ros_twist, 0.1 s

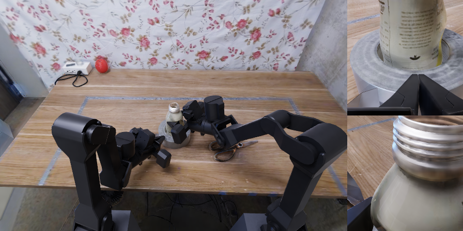R 367 42 116, 53 78 -33, 82 -57 -4, 62. L 313 90 60, 75 -61 -25, -63 -78 0, 0. Camera -127 32 656, 69 2 -73, 2 -100 -1

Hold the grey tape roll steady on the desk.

right_twist: {linear: {x: -0.003, y: 0.003, z: 0.001}, angular: {x: 0.00, y: 0.00, z: 0.00}}
right_gripper: {position: 0.022}
left_twist: {linear: {x: 0.000, y: -0.005, z: 0.002}, angular: {x: 0.00, y: 0.00, z: 0.00}}
left_gripper: {position: 0.000}
